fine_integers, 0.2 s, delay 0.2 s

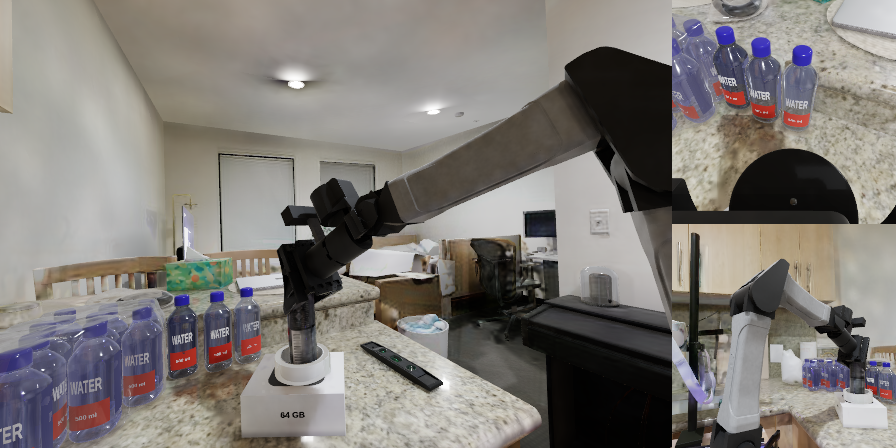R 504 34 181, 86 6 -50, 6 -100 0, 48. Camera 108 322 323, 71 -70 2, -70 -71 -3
50395,3420,18066,-26902,-815,-15512,4784

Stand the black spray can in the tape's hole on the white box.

50269,3519,17641,-26441,-836,-16339,387
